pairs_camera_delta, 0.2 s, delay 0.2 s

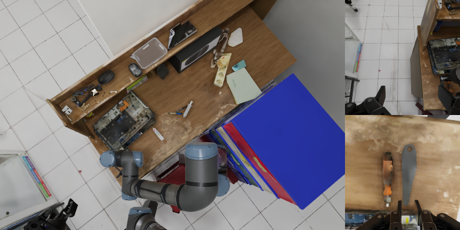R -297 252 1264, 0 16 99, -73 67 -11, 25. L -458 382 873, -26 -26 93, 81 -58 7, 87. Camera 1345, 0 -16 -99

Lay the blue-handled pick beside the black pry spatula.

R: position x=-1 y=-1 z=-7 rotation rx=+0.0 ry=-0.4 rz=+0.1 grip=-1
